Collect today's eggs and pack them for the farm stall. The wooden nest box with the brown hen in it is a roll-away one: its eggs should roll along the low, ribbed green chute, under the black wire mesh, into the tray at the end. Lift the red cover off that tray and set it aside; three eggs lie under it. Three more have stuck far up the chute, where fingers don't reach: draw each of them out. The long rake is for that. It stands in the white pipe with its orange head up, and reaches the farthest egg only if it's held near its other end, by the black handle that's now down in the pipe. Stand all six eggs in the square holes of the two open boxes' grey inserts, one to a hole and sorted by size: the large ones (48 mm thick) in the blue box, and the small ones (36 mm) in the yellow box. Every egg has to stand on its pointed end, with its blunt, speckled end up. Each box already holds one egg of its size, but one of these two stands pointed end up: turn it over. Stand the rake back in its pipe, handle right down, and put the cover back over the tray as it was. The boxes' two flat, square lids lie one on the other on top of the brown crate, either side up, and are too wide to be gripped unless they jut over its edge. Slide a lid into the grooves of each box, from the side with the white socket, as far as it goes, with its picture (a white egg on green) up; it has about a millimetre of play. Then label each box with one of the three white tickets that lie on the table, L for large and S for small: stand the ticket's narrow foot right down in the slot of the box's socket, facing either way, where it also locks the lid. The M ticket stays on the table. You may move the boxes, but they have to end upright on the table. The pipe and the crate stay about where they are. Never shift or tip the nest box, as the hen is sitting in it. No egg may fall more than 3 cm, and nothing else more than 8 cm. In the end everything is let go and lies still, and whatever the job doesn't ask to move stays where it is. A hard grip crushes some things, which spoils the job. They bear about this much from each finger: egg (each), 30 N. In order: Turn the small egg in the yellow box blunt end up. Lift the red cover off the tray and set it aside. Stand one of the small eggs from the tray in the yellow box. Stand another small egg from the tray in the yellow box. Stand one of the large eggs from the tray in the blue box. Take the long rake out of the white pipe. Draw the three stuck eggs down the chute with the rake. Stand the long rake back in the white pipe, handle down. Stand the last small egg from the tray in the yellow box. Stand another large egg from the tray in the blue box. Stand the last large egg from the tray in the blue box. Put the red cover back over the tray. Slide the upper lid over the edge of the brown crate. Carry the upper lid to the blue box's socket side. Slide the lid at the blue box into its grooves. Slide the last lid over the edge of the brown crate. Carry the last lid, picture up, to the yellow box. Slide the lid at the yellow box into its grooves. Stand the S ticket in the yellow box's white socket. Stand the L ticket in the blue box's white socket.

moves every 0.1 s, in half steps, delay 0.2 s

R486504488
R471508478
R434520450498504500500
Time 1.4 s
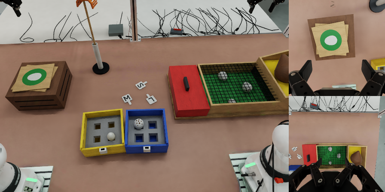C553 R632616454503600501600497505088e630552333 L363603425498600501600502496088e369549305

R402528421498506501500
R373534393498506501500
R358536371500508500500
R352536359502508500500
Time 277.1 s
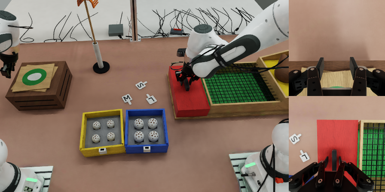C553 R556694415500600507600500505045e619555339 L324676416455589497494501600050e364553318

R503374495508488502500
R504362491515478506500
R501384482523460514500 L500504502
R501410473528446520500 L500508502
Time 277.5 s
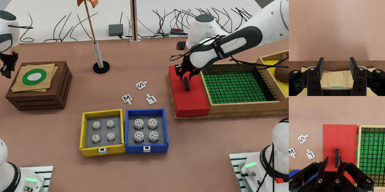C553 R553680417496600506599504510045e619553332 L324676416455589497494501600050e364553318

R502442468535434524500 L498518501
R500460469541428527500 L497528503
R501470471539432526500 L497538503
R510474478534448519500 L499534506
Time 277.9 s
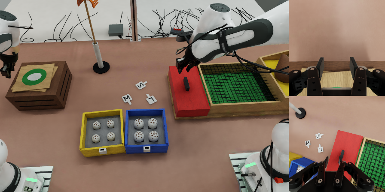C553 R548669414477596513589515543045e620549319 L324677416454589497494501600050e364553318

R509472482532450519500 L499538510
R510474486525462515500 L499528510
R504472485527458517500 L499526510
R505474487523466514500 L499520510
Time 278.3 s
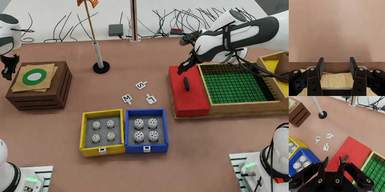C553 R546666411461590517570518569045e621549313 L324680415454589496494501600050e364554320

R502472484526458519500 L499522510
R506476483523468514500 L499520510
R502470478526454519500 L499520510
R495464472528440526500e536496482 L499520510
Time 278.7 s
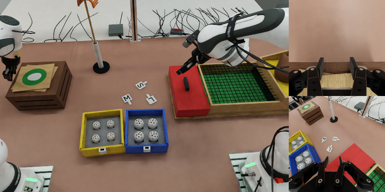C553 R543664411447583516549515586045e623548313 L324682415454589496494501600050e363555321

R491460471532434529500e536498489 L499516510
R490456475531434531500 L499516510
R490460483525450525500 L499514510
R491466487520464520500 L499512510
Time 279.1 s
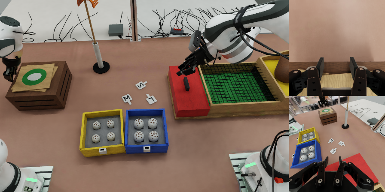C553 R541661407434575507519507598045e625548313 L324682415454589496494502600050e363555321

R496476493511480513500 L498512508
R498486493506492508500 L497508505
R501492496 L497504505
R502494499 L499500504
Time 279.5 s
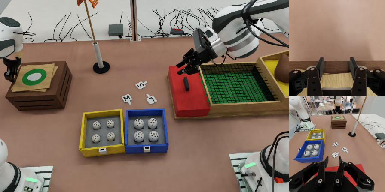C553 R539658406428569501502501600045e627548314 L324684416455589497494501600050e363555322

R504496499 L499496504
R506496500 L501496504
R506496500 L501496504
R507498498 L501496502
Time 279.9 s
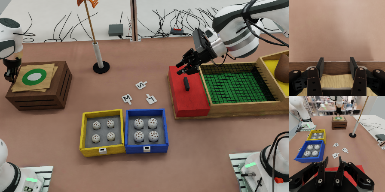C553 R539657406427568501502501600045e627548314 L324685416455589497494501600050e363555322

R505498495
R505500495
R504500493
R503500495
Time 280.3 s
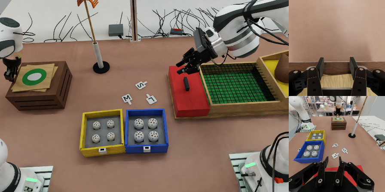C553 R539657406427568501502501600045e627548314 L324684417455589497494500600050e363555322

R503498495
R502498499
R502498500
hold
hold
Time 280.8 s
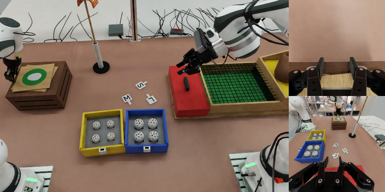C553 R540657405427568501502501600045e628548313 L324684417455589497494500600050e363555322

hold
hold
hold
hold
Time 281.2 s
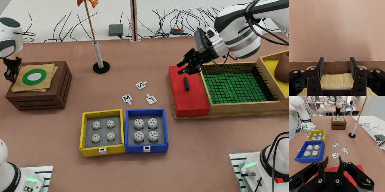C553 R540657405427568502503500600045e628548313 L324684416455589497494501600050e363555322

L500500500
L500502502
hold
L500504502
L500506502
L500506502
L500506502
L499506504
L499506504
L499504504
L501504504
L501502502
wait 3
